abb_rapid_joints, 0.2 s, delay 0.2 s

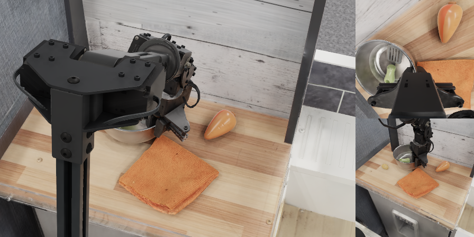R joints 2 18 22 14 44 20, 336 39 40, 10 18 -98, -47 -86 -21, 7. Camera -170 -163 684, 62 21 -76, 32 -95 0
MoveAbsJ [1.8,18.1,21.7,14.4,44.5,20.2], vmax, fine, tool0;
g_MoveTo 6.6;

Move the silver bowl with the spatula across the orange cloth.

MoveAbsJ [2.3,15.4,20.1,12.8,49.1,22.5], vmax, fine, tool0;
g_MoveTo 0.0;
